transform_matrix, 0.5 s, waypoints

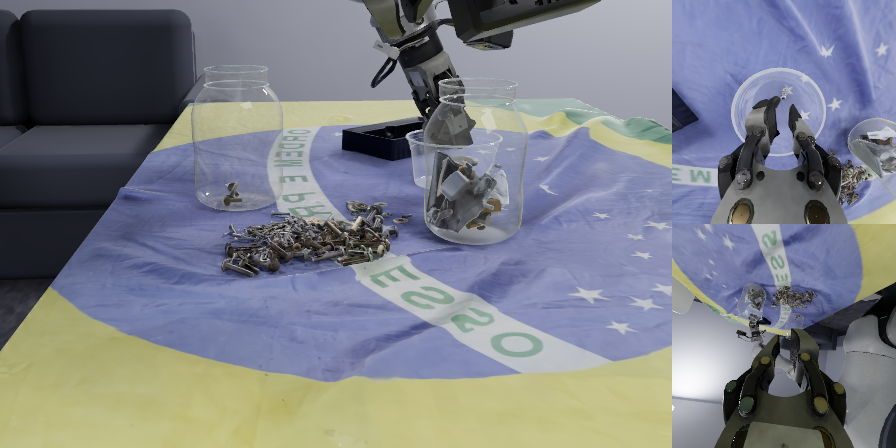R 447 -256 243, 4 61 -79, -95 -22 -21, 14. L 607 250 62, 44 1 -90, 24 -96 11, 11. Camera 371 -774 266, 7 95 -29, 100 -7 0
right matrix: 0.303 -0.952 0.038 0.447 -0.762 -0.218 0.610 -0.256 -0.572 -0.214 -0.792 0.243; gripper: 0.014
left matrix: 0.863 0.241 0.444 0.607 0.264 -0.965 0.011 0.250 0.431 0.108 -0.896 0.062; gripper: 0.011

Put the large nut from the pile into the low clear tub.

right gripper: 0.015
left matrix: 0.862 0.235 0.450 0.555 0.258 -0.966 0.009 0.300 0.437 0.108 -0.893 0.137
